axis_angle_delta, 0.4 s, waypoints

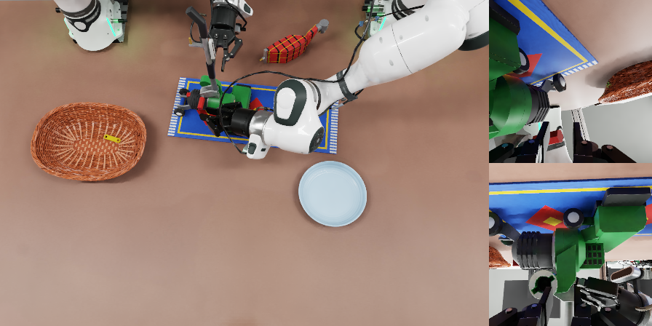R 207 -79 124, 93 -11 -35, 12 99 0, 27. L 361 -107 108, -39 -83 -40, 82 -51 26, 28. Camera 844 27 1039, -33 -2 -94, -2 100 -2

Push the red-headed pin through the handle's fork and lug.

right position: 0.0 -1.1 -0.6; rotation: 0.11 0.99 -0.02 4.0; gripper: 2.6
left position: 0.5 -0.5 0.6; rotation: 0.45 0.83 0.32 17.6; gripper: 2.8
